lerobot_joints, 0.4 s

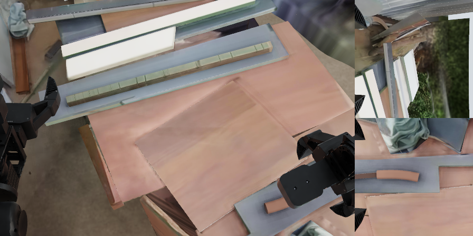R joints -39 -78 71 -134 18 36 67, 290 -285 127, 0 3 -100, 94 34 1, 94. L joints -1 12 -5 -88 9 10 -3, 578 238 113, 95 -13 -28, -14 -99 -1, 94. Camera 138 -13 908, 36 -4 -93, -12 -99 0
{"right_j1.pos": -38.7, "right_j2.pos": -78.3, "right_j3.pos": 71.4, "right_j4.pos": -134.4, "right_j5.pos": 18.3, "right_j6.pos": 36.4, "right_j7.pos": 67.0, "right_grip.pos": 100, "left_j1.pos": -1.2, "left_j2.pos": 12.0, "left_j3.pos": -4.7, "left_j4.pos": -88.0, "left_j5.pos": 9.0, "left_j6.pos": 10.1, "left_j7.pos": -3.2, "left_grip.pos": 100}

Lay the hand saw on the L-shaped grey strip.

{"done": true}
